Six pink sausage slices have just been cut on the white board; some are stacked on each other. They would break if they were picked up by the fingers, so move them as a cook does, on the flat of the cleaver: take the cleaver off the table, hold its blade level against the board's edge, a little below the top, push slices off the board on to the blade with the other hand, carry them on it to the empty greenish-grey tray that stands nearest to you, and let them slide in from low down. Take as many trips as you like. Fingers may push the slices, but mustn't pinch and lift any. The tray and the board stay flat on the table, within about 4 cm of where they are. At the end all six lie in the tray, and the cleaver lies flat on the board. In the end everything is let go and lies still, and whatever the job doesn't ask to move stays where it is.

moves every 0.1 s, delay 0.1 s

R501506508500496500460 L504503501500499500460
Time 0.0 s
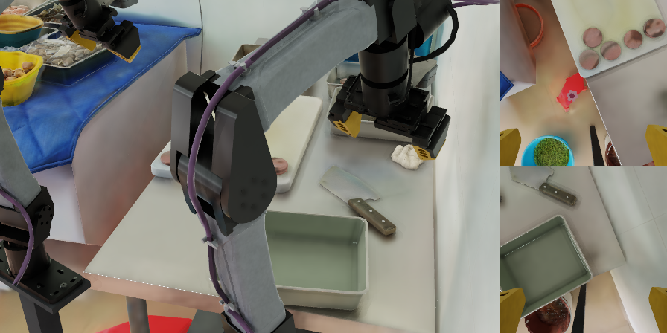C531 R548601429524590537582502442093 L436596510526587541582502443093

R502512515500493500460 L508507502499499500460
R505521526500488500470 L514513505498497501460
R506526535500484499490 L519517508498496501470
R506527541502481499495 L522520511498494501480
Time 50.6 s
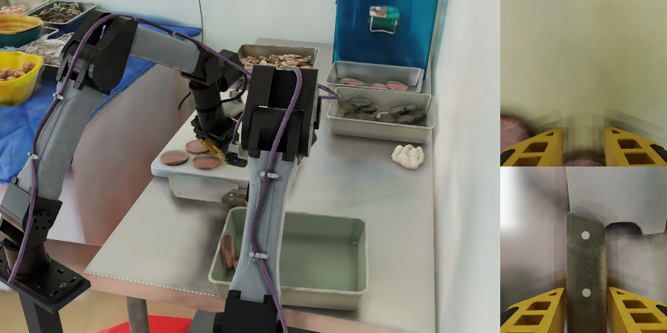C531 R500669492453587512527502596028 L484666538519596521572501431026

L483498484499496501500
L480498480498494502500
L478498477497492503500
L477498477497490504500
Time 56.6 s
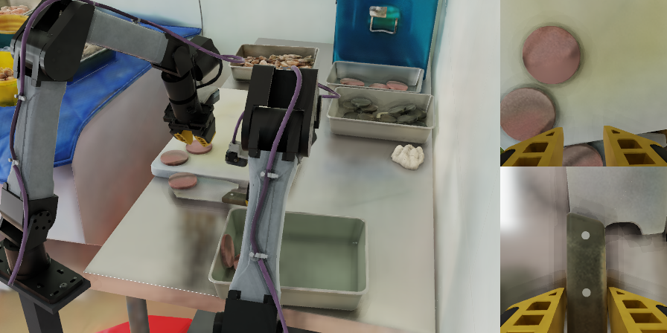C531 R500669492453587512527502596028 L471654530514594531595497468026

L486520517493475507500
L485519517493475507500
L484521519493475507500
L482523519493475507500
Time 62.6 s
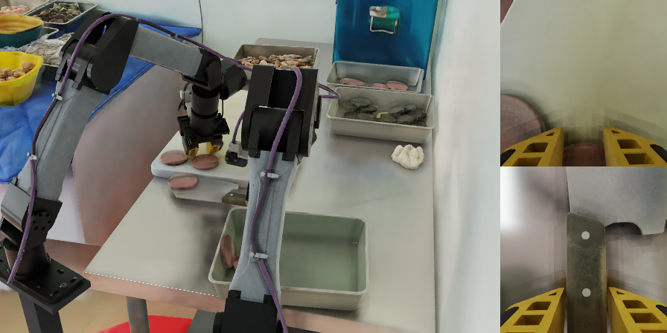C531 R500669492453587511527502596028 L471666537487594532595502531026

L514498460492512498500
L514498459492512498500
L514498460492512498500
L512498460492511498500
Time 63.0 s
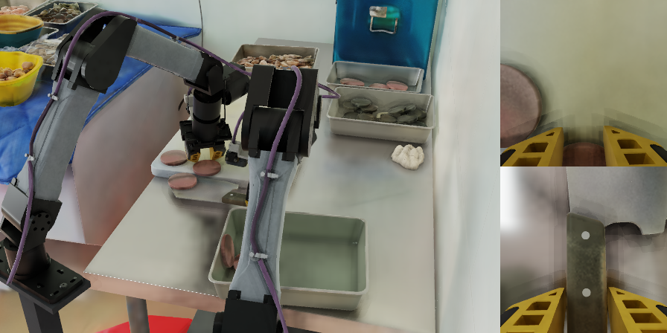C531 R500669492453587511527502596028 L474666531489594532597503525026

L511498461492511498500
L510498463492511498500
L509498466493510498500
L508498471493509498500
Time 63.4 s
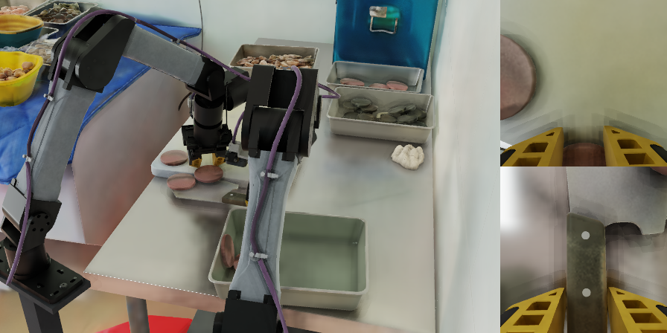C531 R500669492453587511527502596028 L475666526490594533598503521026

L508498473493508498500
L507498473492508498500
L507498471493509498500
L507498472493509498500
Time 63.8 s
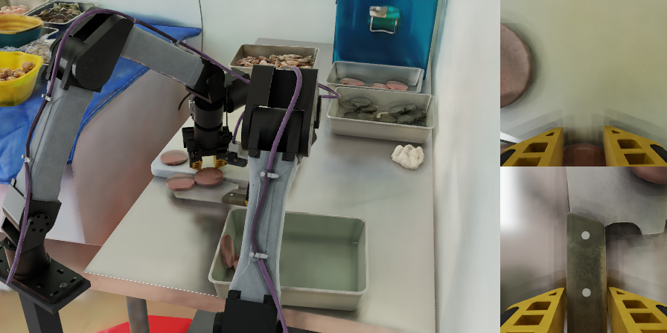C531 R500669492453587511527502596028 L476666524491594533598502519026

L507498472493508499500
L507498474492508499500
L506498476492507499500
L505498477492507499500
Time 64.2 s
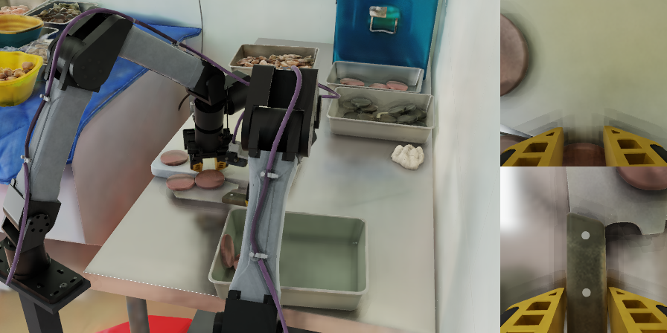C531 R500669492453587511527502596028 L476666522492594533598502517026

L505498477493507499500
L504498477493507499500
L504498477493507499500
L504498481493506499500
L501498487494504499500
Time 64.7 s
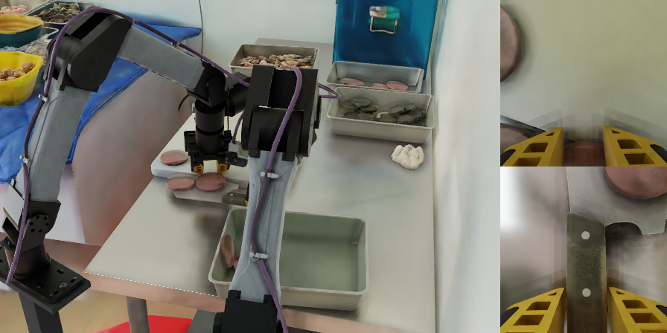C531 R500669492453587511527502596028 L478666518494595530599502513026

L499498493496502500500
L498498497
L498497500
L499497502
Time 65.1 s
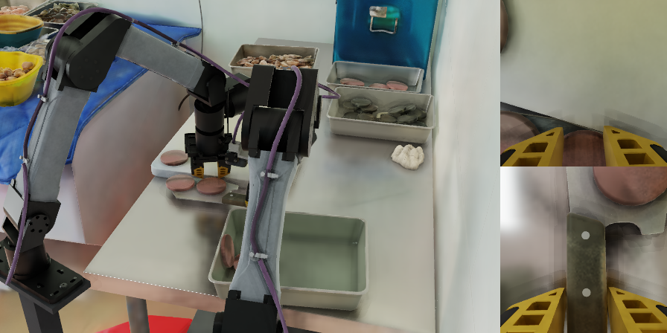C531 R500669491453587510527503596028 L478666515495597525599502510026

R501500502 L500496504
R501500502 L500496505
R501500502 L500497504
R500500502 L500497504
R500500502 L500497504
R500500502 L500497504
R501500502 L500497504
L500497504
L500497504
L500497504
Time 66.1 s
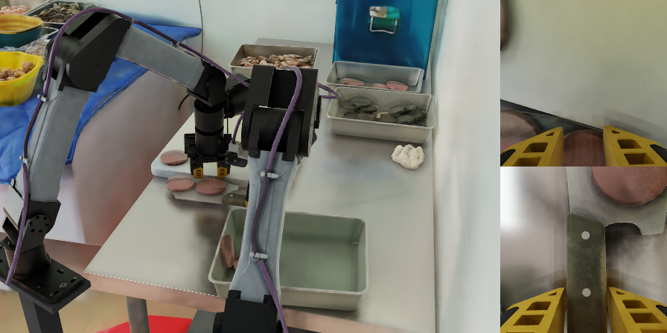C531 R500669491453587510527503596028 L478666515495597525599503510026

L501497503
L501497503
L502498502
L502498502
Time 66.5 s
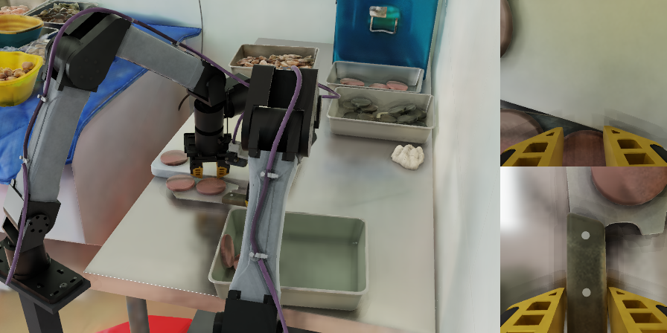C531 R500669492453587511527503596028 L477666516494596526599503510026

L502494503
L502489504
L501485507
L501481509
L496484514501499498500
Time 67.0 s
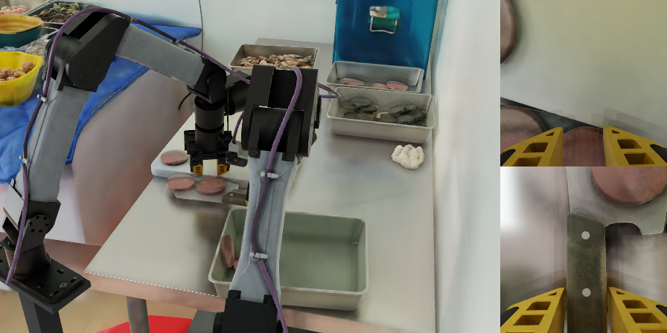C531 R500669492453587512527502596028 L478663516494596526599503511026

R499500498 L490488519
R497500498 L482491527500499499500
R495501498 L478491533500499499500
R496500498 L487492526
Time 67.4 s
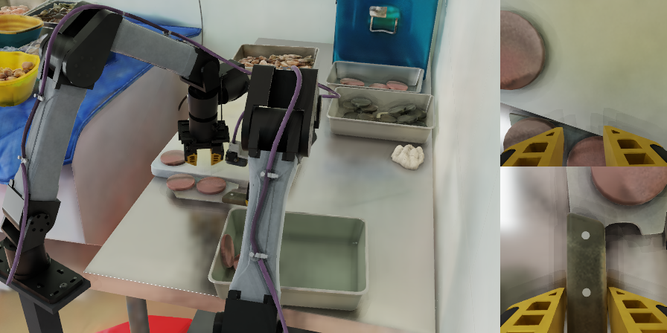C531 R500669492453587512527502596028 L473661522493596527599503514026

R492501499 L488494525499501498500
R487502499 L487497525499501498500
R484502500 L484500528
R482503501 L481504531
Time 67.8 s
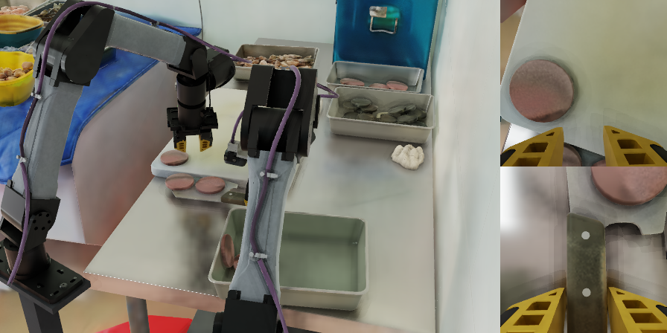C531 R498669493453587512527501596028 L465657532493596528599502517026

R484503500 L483507528497501499500
R487504499 L488510525497502499500
R491504499 L491515521496502499500
R493504498 L491522518495502500500
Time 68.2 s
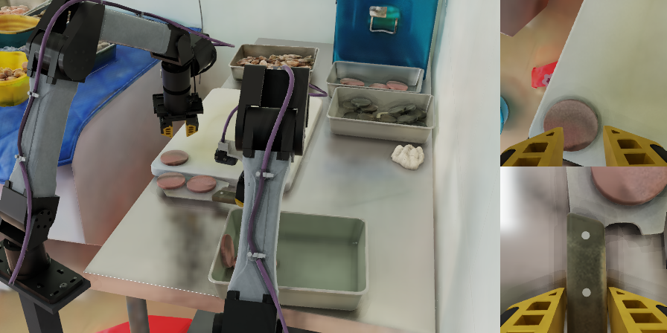C531 R495669494453587512527501596028 L459654540493595530598501519026

R494503497 L492525516495502500500
R495503497 L494524515495502499500
R495504497 L499521511496502498500
R496504497 L503522510496502498500
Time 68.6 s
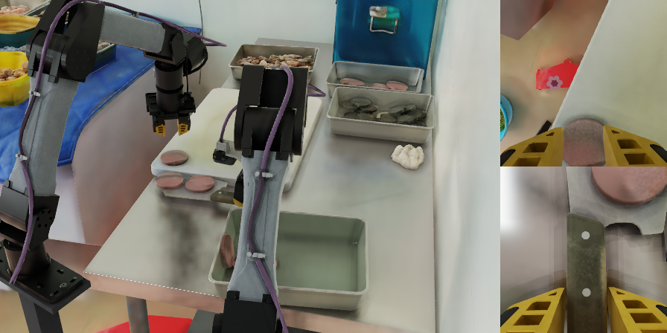C531 R494669494453587512527501596028 L454656544492595529598503520026

R496504497 L505525508497503498500
R496503497 L506527508497502498500
R497503497 L505526507497502498500
R498501498 L505528506497501498500
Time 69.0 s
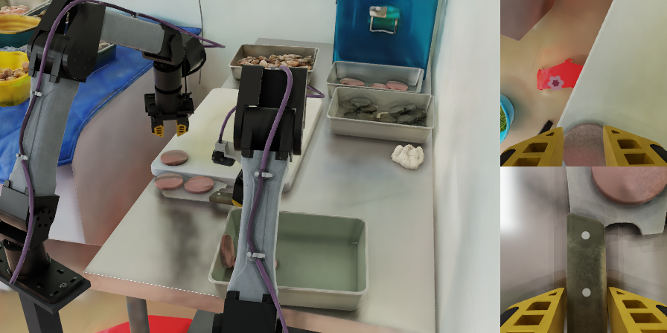C531 R493670494453587512527502596028 L454657544491596528598503519026

L505529506497501498500
L506529506497501497500
L505530505497501498500
L505530505497501498500
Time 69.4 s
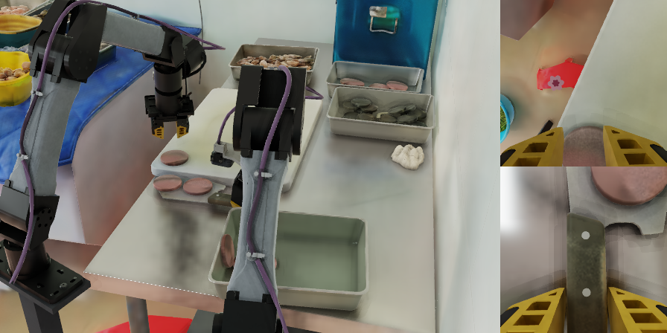C531 R493670493453587511528503596028 L454658545491596528598503519026

L505529504497501498500
L504529503497501498500
L504528503497501498500
L503527503497501498500
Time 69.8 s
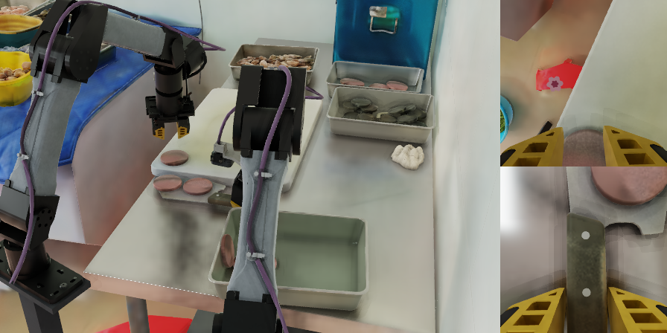C531 R493670493453587511528503596028 L454659545492596528598503519026

L504526503497501498500
L504526502497501498500
L503523501497501499500
L502515501
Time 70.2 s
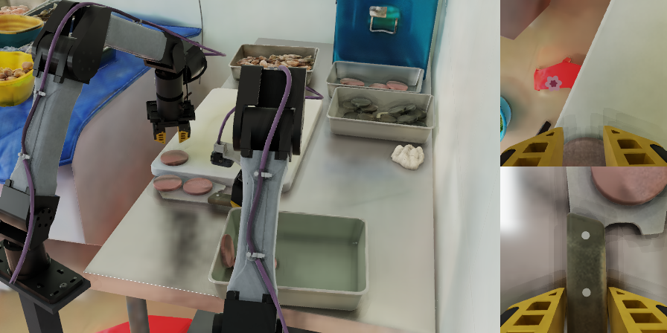C531 R493670493453587511528503596028 L454663545492596526598503518026

L502505502
L502499502
hold
hold
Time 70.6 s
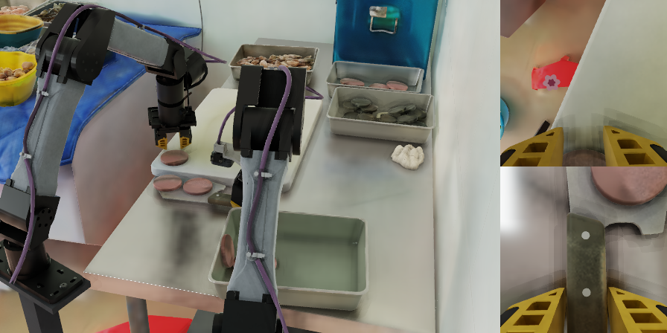C531 R493670493453587511528503596028 L455666546494596526598502518026

hold
L499499497
L500499496
L501499492
L502498489
L503498483500501500500
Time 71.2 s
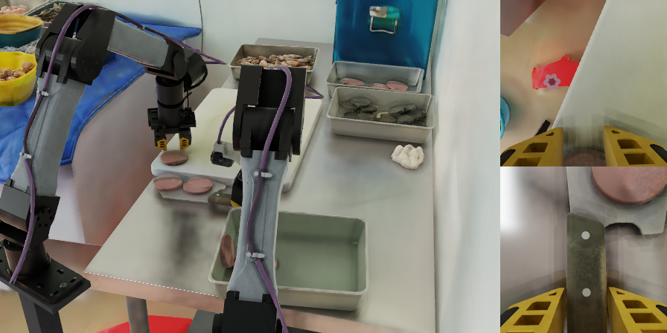C531 R493670493453587511528502596028 L455666545493596525598502518026

L503498478
L506498473499502501500
L506498469498503501500
L506498468498502501500
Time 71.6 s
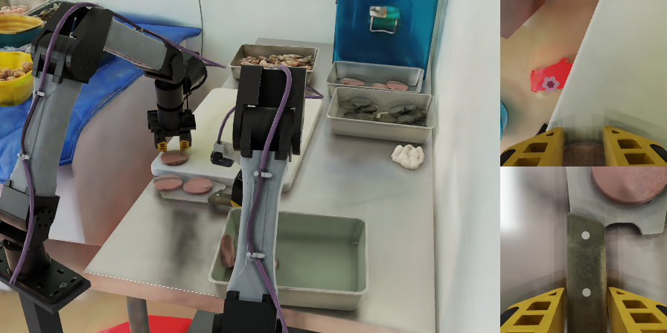C531 R493670493453588511528502596028 L455666543494596529599501516026

L505498468497502501500
L505498467497502500500
L505498467497502500500
L505498466496502500500
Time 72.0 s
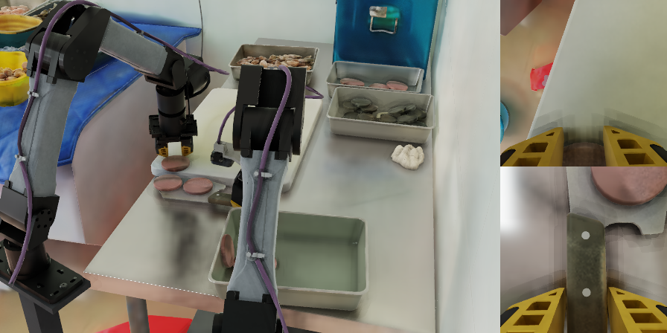C531 R493670493453588511528502596028 L457666537495595530599501513026

L506498467496502500500
L505498468496502500500
L504498469497502500500
L503498473497501500500
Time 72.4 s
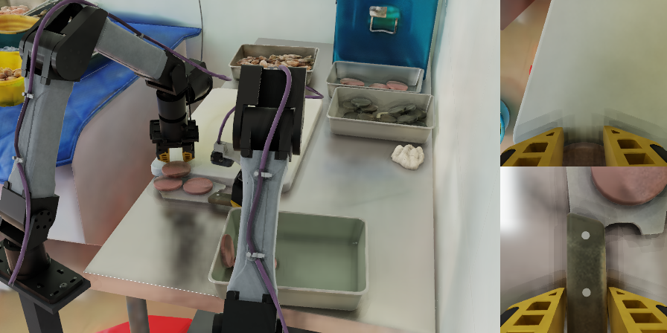C531 R493670493453588511528502596028 L458666531496595530599501510026

L503498475496501500500
L502498477496500500500
L502498477497500500500
L502498477497501501500
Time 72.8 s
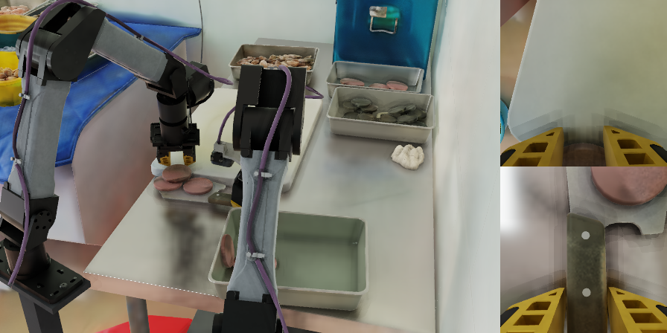C531 R493670493453588511528502596028 L459666527496595530600501508026

L502498478496501501500
L501498479496500501500
L500498481496500500500
L499498482496500500500
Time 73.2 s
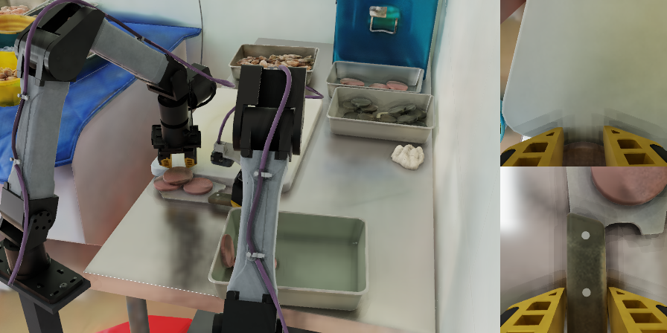C531 R493670493453588511528502596028 L460666525497595530600501508026

L499498483496500501500
L499498484496500501500
L499498484496500501500
L498498485497500501500
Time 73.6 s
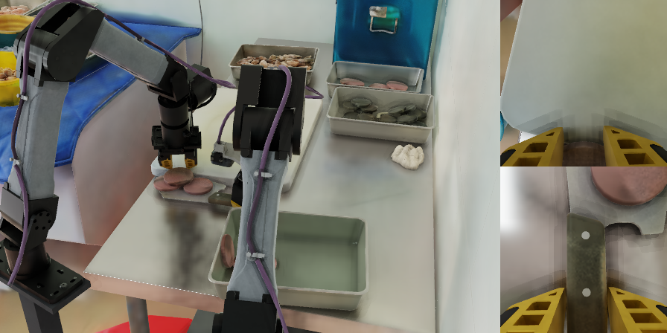C531 R493670493453588511528502596028 L461666524497595530600501507026

L497498487497500501500
L497498490497500501500
L497498495
L497497499
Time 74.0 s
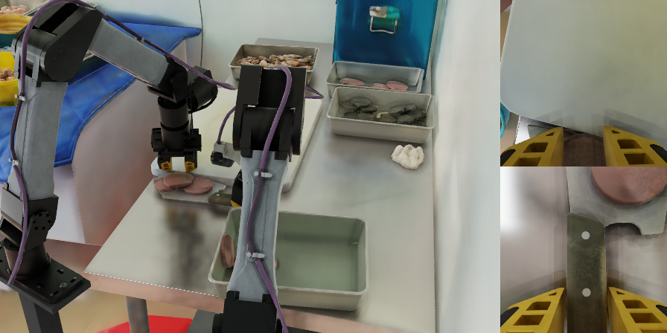C531 R493670493453588511528502596028 L461666521497596527600501507026

L498497500
L499497502
L501496505
L502496505
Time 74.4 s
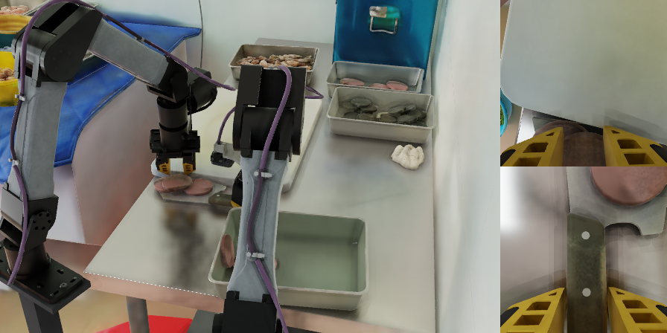C531 R493670493453588511528503596028 L460666519496597525600502507026

L502496505
L501496505
L502497505
L502497505
L502498504
L502499504
L502498504
L502498504
L501499503
L501499503
L501499502
L501494504
L501489505
L499476508501502500500
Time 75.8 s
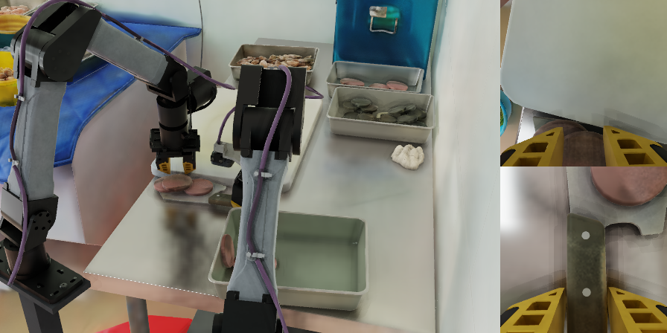C531 R493670493453588511528503596028 L460666520496597525600502507026

L497462511501504500500
L490454509501508500500
L484452505499512501500
L483462499497513503500
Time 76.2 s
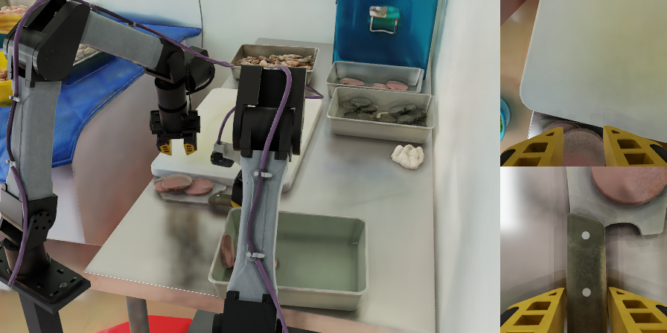C531 R493670493453588511528503596028 L460655524500595530600499504026

R500496499 L486466489497517503500
R499492498501500502490 L488469480497521503500
R499480497501500503490 L488466472498526502500
R498468496501501505490 L487464468499528501500
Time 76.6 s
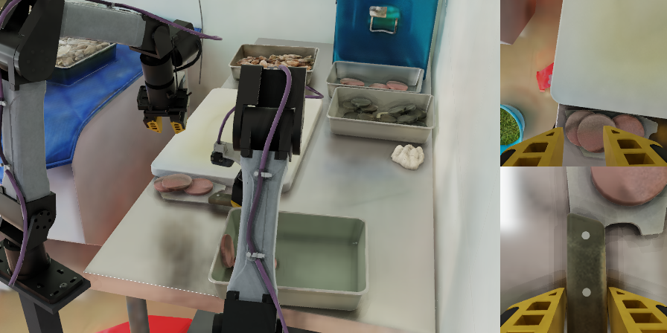C531 R493669493453588511528502596028 L456642524502594533600501491026

R501457491501503505490 L488471464499530501500
R504449487500506504490 L489481460498531502500
R510450483500508503490 L494494457497531502500
R516456479498511502490 L500501456497532501500
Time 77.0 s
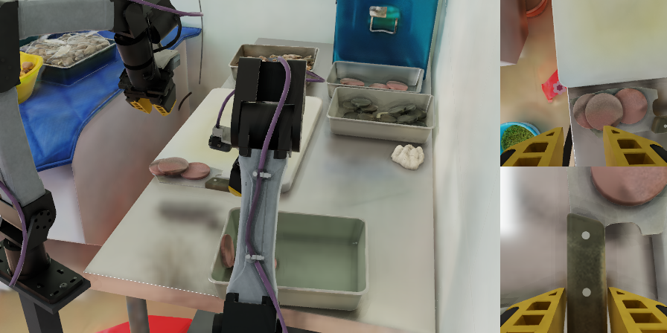C531 R493656492451586516529498596028 L452628514513592537593501463026

R520472472496511502490 L505506455498532499500
R521487464493511501490 L510507453499533497500
R522500457491509500490 L512507455500532496500
R524503455491508499490 L514504459501531495500
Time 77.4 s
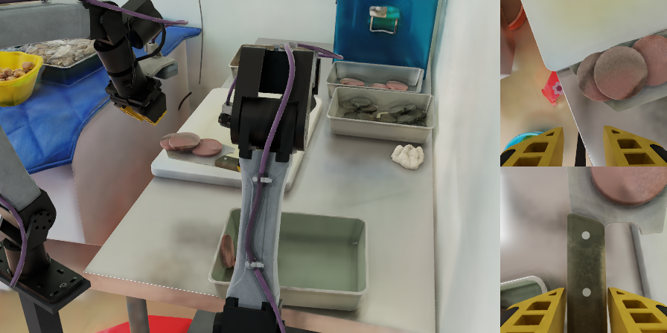C531 R498646484452585522538497592028 L451628501524591533580501439026

R521503465493507498490 L514504471501524496500
R522502465494506497490 L514504475501522496500
R524503463494505496490 L514504475501522495500
R527505457494505495490 L514504473501522495500
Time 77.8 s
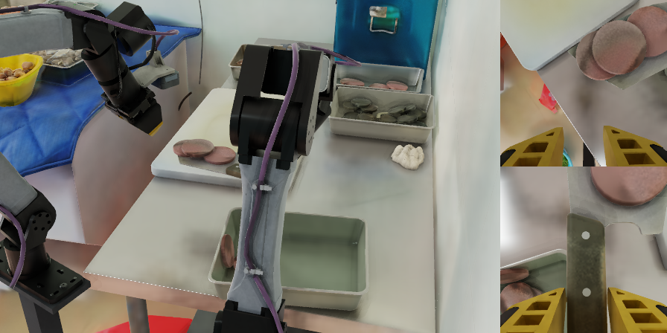C531 R503644475453585523544500590028 L452628493531590531568502426026

R529505454494505494490 L515502472502523494500
R529505453493505494490 L516502472502523494500
R527505454493504494490 L515503472501523494500
R527506453492504495490 L517505472501523494500
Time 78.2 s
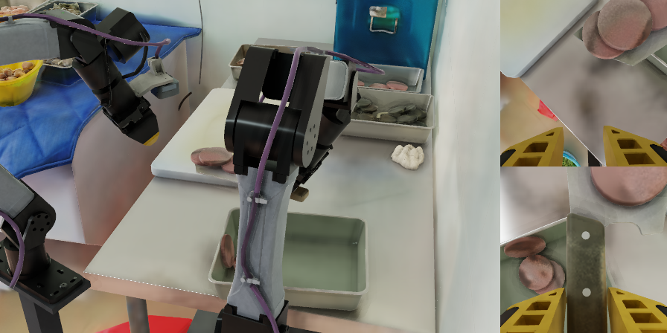C531 R511642464458587526551499586028 L454628485539588527553502415026

R526507451492504495490 L519506472500522493500
R525508451491503495490 L520507472500522493500
R524507450491503495490 L523509470500522492500
R523507450490503496490 L525510469500523492500
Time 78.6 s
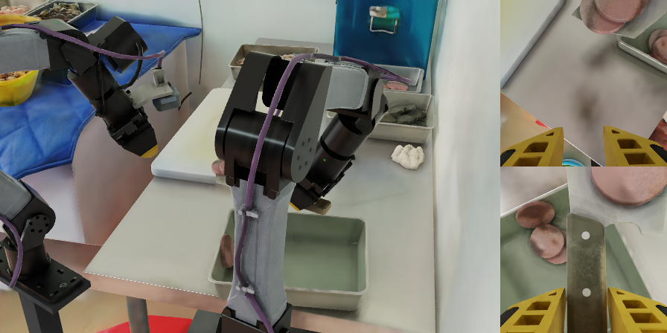C531 R520641452464589528556497583028 L456629476546586520537502407026

R518508456490502497490 L524509473499520492500
R516509456490502498490 L526509472499521491500
R515509456490501499490 L528510469500523490500
R510509463490500500490 L524508474499519492500
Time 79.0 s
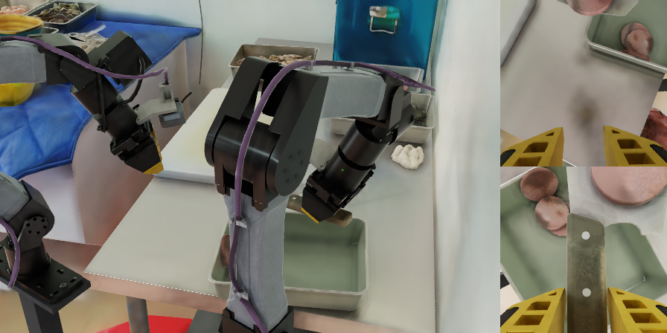C531 R527640442469590529560495580028 L461633468553584511520501402026

R511511465489500499490 L524506475499518491500
R509513466489499499490 L524505477499517491500
R507513468489499499490 L521506478499516492500
R509516471487498498490 L518505480499514493500
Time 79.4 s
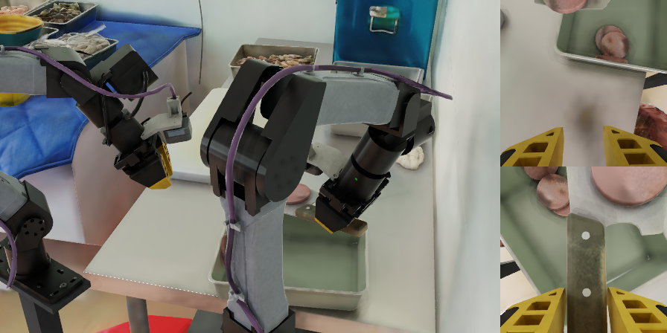C531 R532640436472592528562494578028 L465636461557582503505501400026

R508517476487497498490 L517503484499513493500
R508519477487497498490 L516503484499512494500
R507518479487498499490 L514503486498510495500
R506520480487498499490 L512503488498509496500
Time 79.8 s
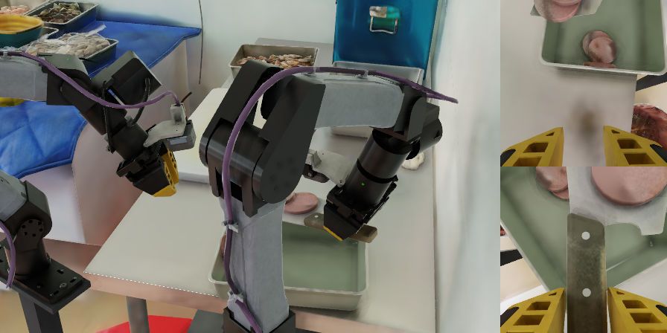C531 R535641433477594525560494580028 L468637458560580499496502400026

R506520482487498499490 L511504489498508497500
R507522483487498499490 L510505489498508497500
R508522484488499499490 L509506489498508497500
R508522485488499499490 L508506491498507498500
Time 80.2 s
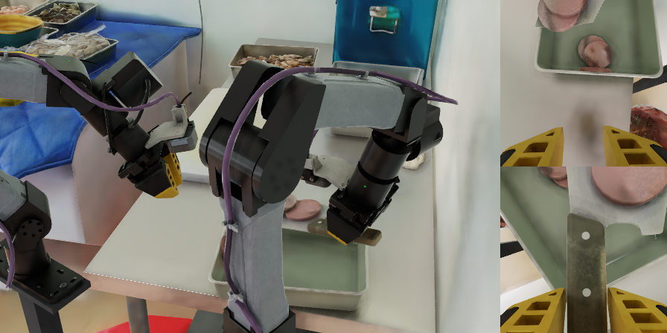C531 R536642431479595522559494581028 L469637457561579498494502400026

R508523486488499500490 L508504492498507498500
R507521486489499501490 L508503492498507498500
R505520487489499502490 L508503492497506498500
R504519486489499502490 L508503492497506498500
